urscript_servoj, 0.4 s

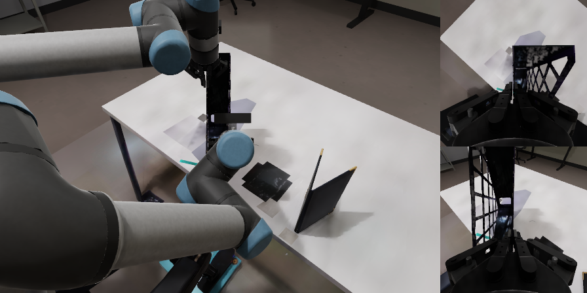R joints -190 -71 116 -168 -53 -43, 646 -77 184, 53 52 -67, 69 -72 0, 4. L joints -211 -65 67 -97 -75 -74, 696 67 302, 19 19 -96, 70 -72 -1, 4. Camera 175 -481 815, 50 47 -73, 69 -73 0
servoj([-3.3146, -1.2396, 2.0226, -2.9260, -0.9277, -0.7433]) # right
rq_move(244) # right
servoj([-3.6796, -1.1275, 1.1753, -1.6912, -1.3019, -1.2969]) # left
rq_move(244) # left

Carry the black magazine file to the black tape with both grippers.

servoj([-3.3264, -1.2635, 2.0360, -2.9506, -0.9463, -0.6977]) # right
rq_move(255) # right
servoj([-3.6886, -1.1071, 1.1241, -1.6732, -1.3061, -1.2472]) # left
rq_move(254) # left
